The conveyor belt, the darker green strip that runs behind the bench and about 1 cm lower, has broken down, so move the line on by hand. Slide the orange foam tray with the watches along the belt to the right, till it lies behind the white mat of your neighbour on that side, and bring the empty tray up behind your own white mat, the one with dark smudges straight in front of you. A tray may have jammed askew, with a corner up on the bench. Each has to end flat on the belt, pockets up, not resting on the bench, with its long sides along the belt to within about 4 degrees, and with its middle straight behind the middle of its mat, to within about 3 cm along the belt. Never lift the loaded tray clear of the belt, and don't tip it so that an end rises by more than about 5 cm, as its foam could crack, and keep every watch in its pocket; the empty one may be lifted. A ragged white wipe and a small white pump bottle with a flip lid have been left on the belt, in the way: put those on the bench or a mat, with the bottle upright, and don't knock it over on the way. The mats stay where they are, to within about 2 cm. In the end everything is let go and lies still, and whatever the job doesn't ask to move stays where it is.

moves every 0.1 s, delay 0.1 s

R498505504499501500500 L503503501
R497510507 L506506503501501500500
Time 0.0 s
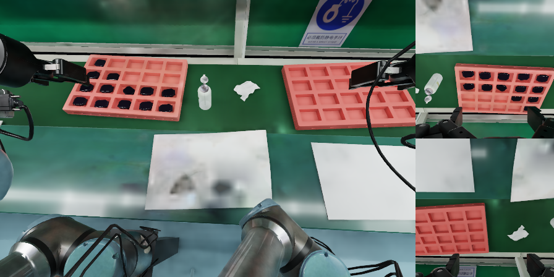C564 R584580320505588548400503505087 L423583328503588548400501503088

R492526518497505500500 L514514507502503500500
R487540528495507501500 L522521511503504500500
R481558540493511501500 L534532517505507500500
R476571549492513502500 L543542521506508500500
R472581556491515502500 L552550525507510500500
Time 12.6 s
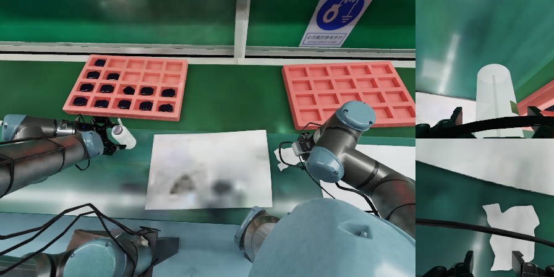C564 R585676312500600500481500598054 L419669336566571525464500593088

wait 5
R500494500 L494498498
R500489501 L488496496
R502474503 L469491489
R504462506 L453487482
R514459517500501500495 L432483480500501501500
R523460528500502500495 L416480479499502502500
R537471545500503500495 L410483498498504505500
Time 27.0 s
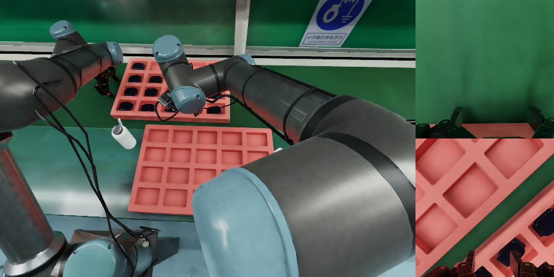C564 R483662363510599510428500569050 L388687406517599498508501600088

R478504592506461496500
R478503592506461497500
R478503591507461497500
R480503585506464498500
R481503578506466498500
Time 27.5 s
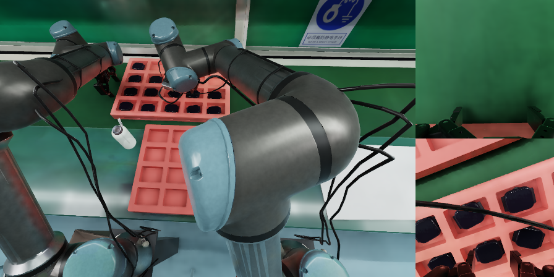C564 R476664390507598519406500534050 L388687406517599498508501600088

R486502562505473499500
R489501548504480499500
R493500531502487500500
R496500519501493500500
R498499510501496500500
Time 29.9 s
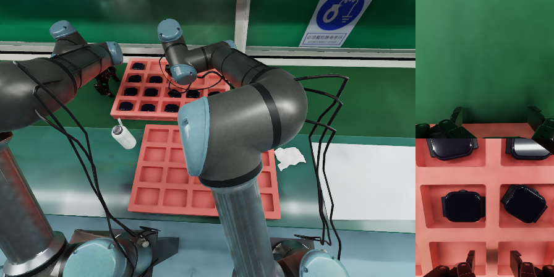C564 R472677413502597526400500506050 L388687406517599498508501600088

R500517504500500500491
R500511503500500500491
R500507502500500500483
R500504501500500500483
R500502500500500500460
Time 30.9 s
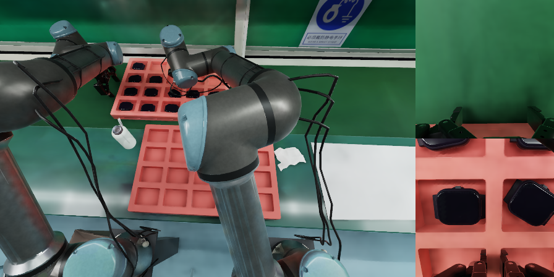C564 R472683415502597526400500506019 L388687406517599498508501600088

R500500500500500500481
R500500500500500500481
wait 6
R500497500499500499490
R500493500499500498490
R503491499499500497490
R506488499499500496490
R515490497499499497490
R525491496
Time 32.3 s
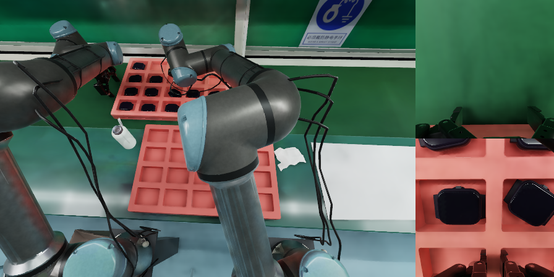C564 R473682415504597525400502506019 L388687406517599498508501600088

R534492495500498499490
R541495493500497499490
R544495493501497500490
R546496492501497500490
R547496492
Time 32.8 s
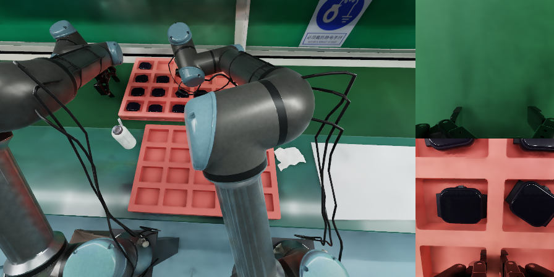C564 R483681413505597524400504504019 L388687406517599498508501600088

R548496493501497500490
R554496494
R560496495
R567496495 L500494500500500500462
R573496496501498500490 L500487499500500500462
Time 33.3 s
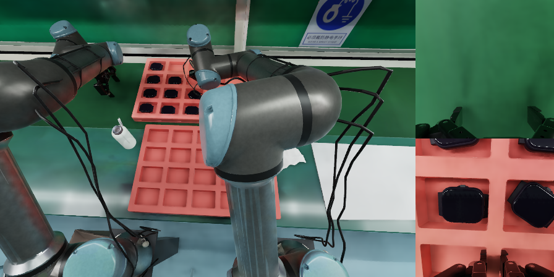C564 R498681411504597525400504501019 L388687406517599498508501600088

R579496495 L500468497500500500462
R583496495 L500449496
R587497495 L507436492501500500477
R591497495 L515430488501500501493
R593497494 L535440482
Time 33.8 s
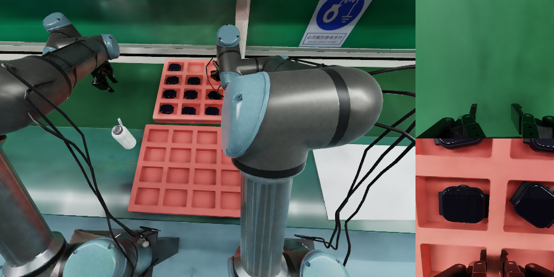C564 R522680410504597525400504500019 L389677405517599498508501600050

R595497494 L553453477501499502500
R595497494 L569469473501499503500
R596497494 L579480471501499504500
R596497494 L585487470501499504500
R596498494 L588490469501499504500
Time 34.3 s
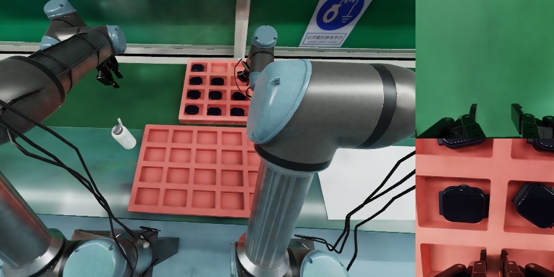C564 R550680408503597526400504500019 L404664398515599498508501600050

R596498493 L589492468501499504500
R596497493 L590493468501499504500
R596497493 L589494466501499503500
R596497494 L588494465501499503500
R596497494 L586494460500499503500
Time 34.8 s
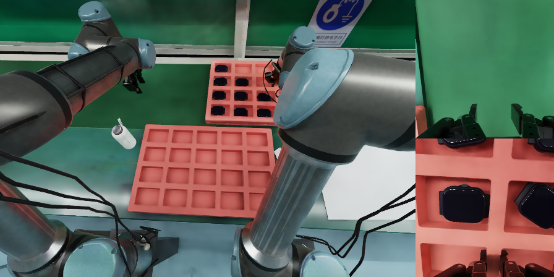C564 R579680406503597526400504500019 L431662388511599499507500600050

R596497494 L585494457500499503500
R597498494 L582495451500499504500
R597499494 L579495447501499504500
R597499494 L575496441501499504500
R597499494 L571496437501499503500
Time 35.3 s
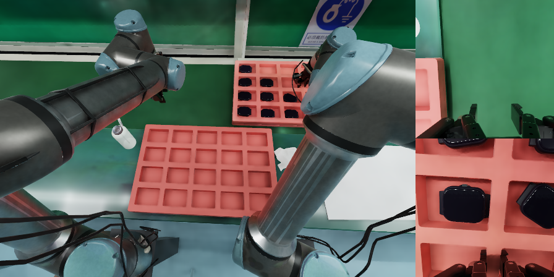C564 R608680404503597526400504500019 L456661375507600499506501600050

R597499494 L565496431
R597499494 L561497427501500502500
R597499494 L555497423501500502500
R597498494 L551498419500500503500
R594498494 L546498416
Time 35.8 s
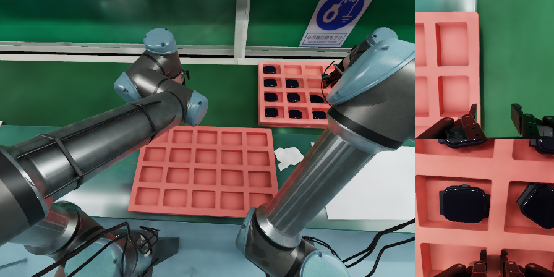C564 R637680402503597526400504500019 L476660354504600500505500600050

R591498494 L542499414
R581499494 L538499413500500502500
R573500495 L536500412
R563501495 L534500415501500502500
R555501496500499501490 L532500418
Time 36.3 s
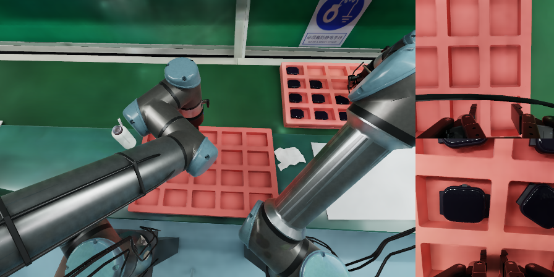C564 R663680401503597526400504500019 L489660328502600500505500600050

R544501497 L526500433
R534501498 L520500447
R523500499 L513500466
R514500499 L507499480
R507499499 L504499489
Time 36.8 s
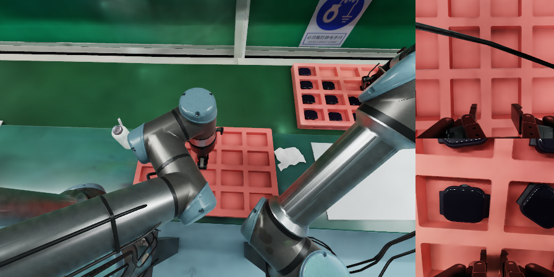C564 R675681400502597526400503499019 L496660310500600500505500600050

R504499500 L502499495
R502499500 L501499497
hold
hold
hold
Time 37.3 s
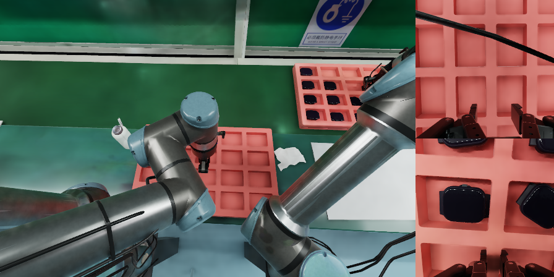C564 R677681399502597526400503499019 L497660307500600500505500600050

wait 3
R499501500 L500505501
R499502500500500502490 L499510501
R499502500 L499523501
R499503500 L499535501
R500502500500500501527 L499539501
R500501500500500501527 L499540500
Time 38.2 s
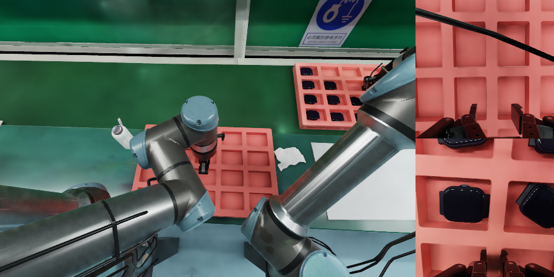C564 R677681400501597526400502499019 L497664307501600500505500600050

R500501500500500500527 L499536500
R500500500500500500527 L499533500
R500494498500500500525 L499529500
R499489497500500500509 L500525500
R499472492 L500518500500500501495
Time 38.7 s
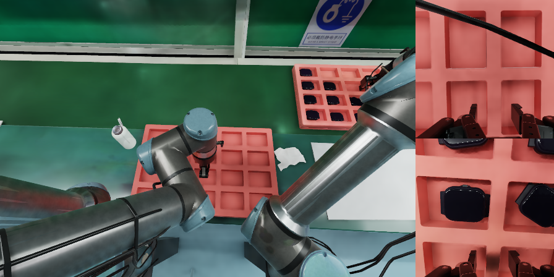C564 R677681400501597526400501499046 L496674307501600500505500600050

R498456487 L500512500500500501495
R498437478502500501500 L500508500500500501487
R499423469503500502500 L500505500500500500487
R500422464506500502500 L500503500500500500460
R500425461507500502500 L500502500500500500460
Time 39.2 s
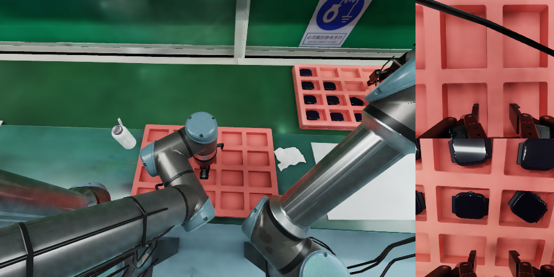C564 R677667395501596527400501499046 L496678307500600501505499600042

R500440466507500501500 L500501500499500500462
R500454472506500501500 L500500500499500500463
R499471481504500500500 L500495501499500500478
R499483488 L500490502500500500478
R499491493 L500480507500500500478
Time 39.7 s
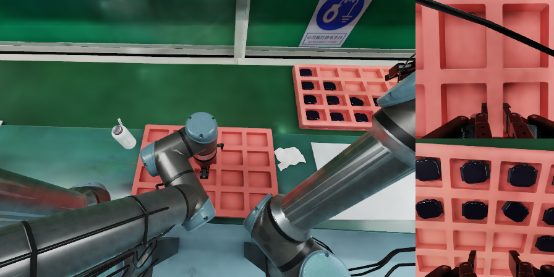C564 R677650386500594534400500499046 L496678307500600500505500600022

R499496497 L501471512
R499498498 L503472527
L504477541
L505484560
L506491576
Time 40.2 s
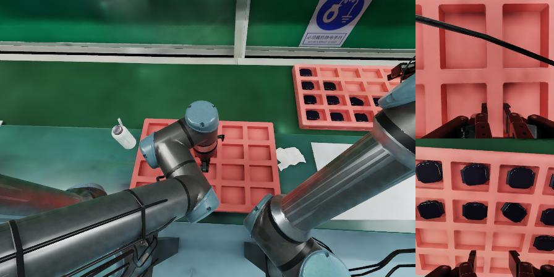C564 R677648385500594534400500499046 L497672313500600500505500600022

L506495589
L507497597
L507498602
L507498604
L507499605
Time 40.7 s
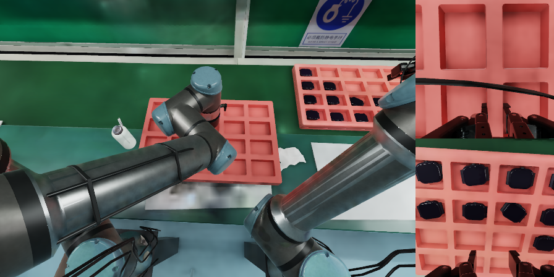C564 R677648385500594534400500499046 L500671338500600500505500600022

L507499606
L507499606
L506499606
L506499604
L506499601
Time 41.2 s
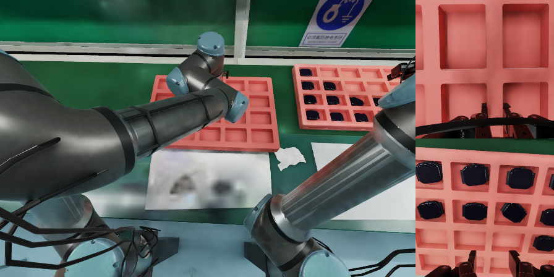C564 R677648385500594534400500499046 L502671370500600500505500600022

L505500590
L505500580
L503510560
L502519543
L501525526
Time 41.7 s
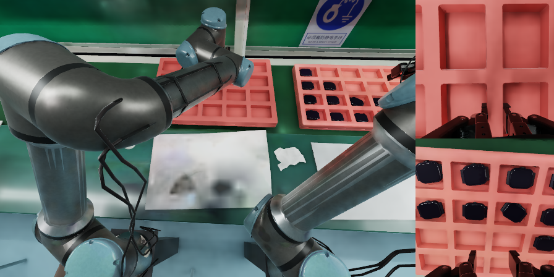C564 R677648385500594534400500499046 L504672395500600500505500600022

L500528515
L500525508
L500522504
L500515502
L499510501
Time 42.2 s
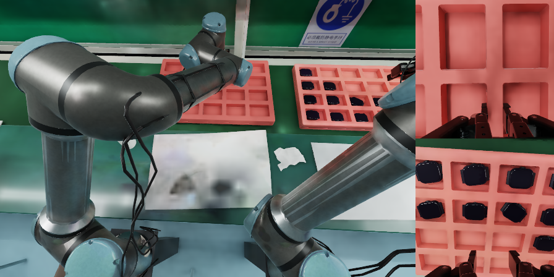C564 R677648385500594534400500499046 L505680400500600500505500600022

L499505501
L499502501
hold
hold
hold
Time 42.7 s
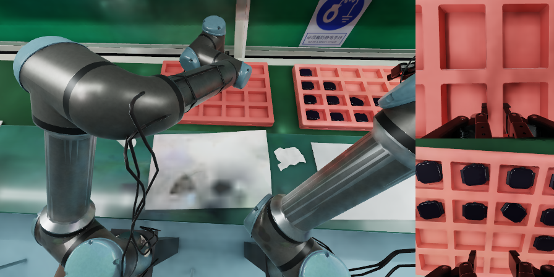C564 R677648385500594534400500499046 L505682401500600500505500600022

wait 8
L500500500
hold
L500501500500500500528
L500501500500500500528
L500501500500500500528
L500501499500500500528
L500501499500500500520
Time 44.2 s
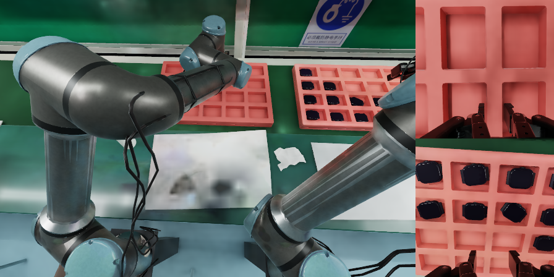C564 R677648385500594534400500499046 L505682401500600500505500600038

hold
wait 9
L500493501
L500486501
L500466499
L500448497
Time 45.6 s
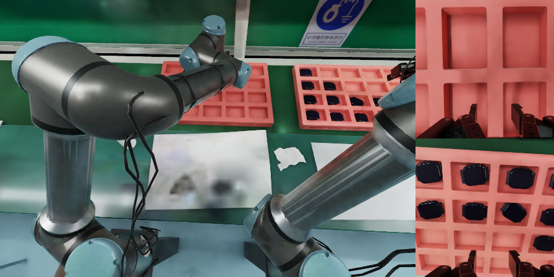C564 R677648385500594534400500499046 L504681400500600500505500600050

L500436479
L501430461
L501437444
L501446432
L500461439
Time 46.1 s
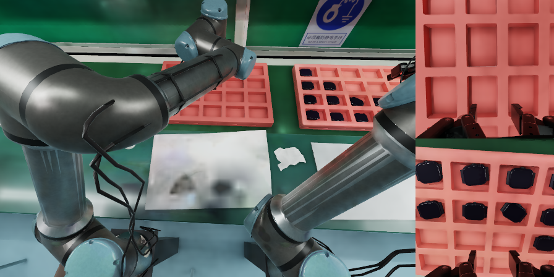C564 R677648385500594534400500499046 L505663393500600500505500600050

L500472448
L500483465
L499491478
L499496488
L499498494
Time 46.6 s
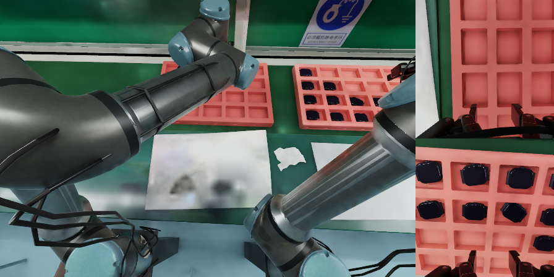C564 R677648385500594534400500499046 L505654379500600500505500600050

L500500497
hold
hold
hold
hold
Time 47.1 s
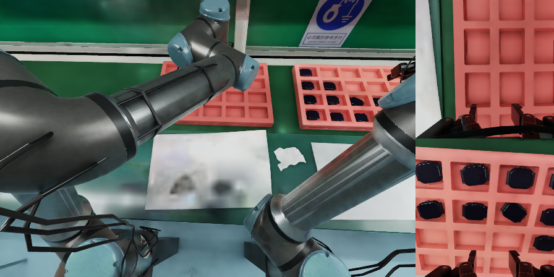C564 R677648385500594534400500499046 L505654378500600500505500600050

hold
hold
hold
hold
hold
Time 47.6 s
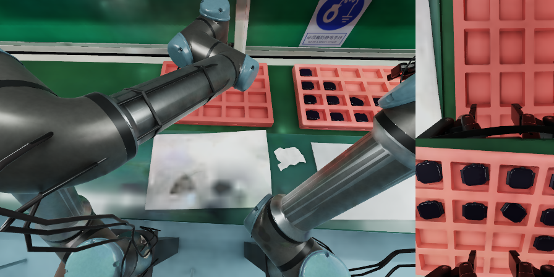C564 R677648385500594534400500499046 L505654378500600500505500600050

hold
hold
hold
hold
hold
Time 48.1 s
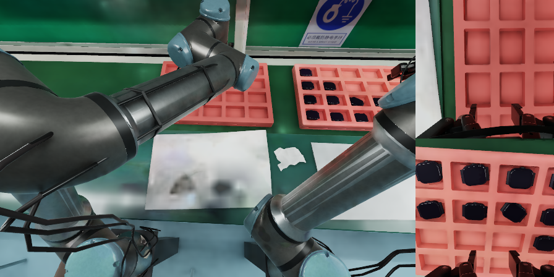C564 R677648385500594534400500499046 L505654378500600500505500600050

done
